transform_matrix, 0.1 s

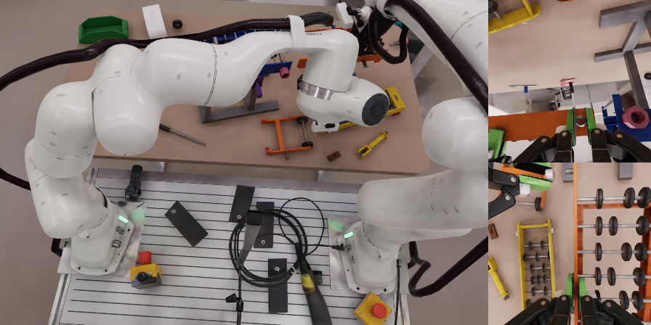R 466 -303 182, -8 28 -96, 97 26 0, 5. L 386 -182 180, 72 27 -64, -27 96 10, 13. Camera -258 -27 1010, 40 1 -92, 6 -100 1
right matrix: -0.247 0.966 -0.079 0.466 0.924 0.260 0.281 -0.303 0.292 -0.003 -0.956 0.182; gripper: 0.005
left matrix: -0.639 -0.267 0.721 0.386 -0.101 0.959 0.265 -0.182 -0.762 0.097 -0.640 0.180; gripper: 0.013

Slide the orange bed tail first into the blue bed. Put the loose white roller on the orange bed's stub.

right matrix: -0.247 0.966 -0.079 0.466 0.924 0.259 0.281 -0.303 0.292 -0.004 -0.956 0.182; gripper: 0.000
left matrix: -0.637 -0.267 0.723 0.388 -0.102 0.959 0.265 -0.181 -0.764 0.096 -0.638 0.181; gripper: 0.000
